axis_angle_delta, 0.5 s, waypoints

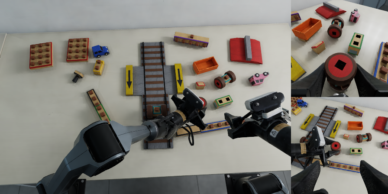R 193 -240 252, 68 23 -70, 32 -95 0, 76. L 302 -177 61, 54 -68 -49, -78 -62 0, 51. Camera -25 34 827, 43 -1 -90, -3 -100 0

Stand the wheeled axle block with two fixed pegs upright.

right position: 0.0 0.0 0.0; gripper: 7.6
left position: 0.9 1.4 4.6; rotation: -0.33 0.72 0.61 6.0; gripper: 1.1
